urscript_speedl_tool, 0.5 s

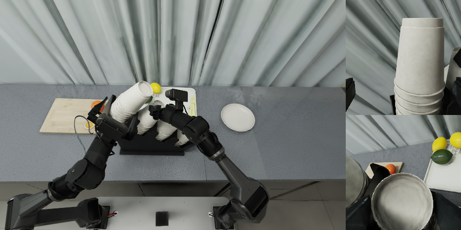R -39 567 413, -57 46 68, 80 51 33, 63. L -159 481 340, 19 9 98, 76 62 -20, 103. Camera 883, 2 83 56, 100 -3 0

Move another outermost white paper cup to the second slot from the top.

speedl(in_tool([-0.028, 0.004, 0.025, 0.00, 0.00, 0.00]), a=5) # right
rq_move(130) # right
speedl(in_tool([0.000, 0.000, 0.000, 0.00, 0.00, 0.00]), a=5) # left
rq_move(6) # left
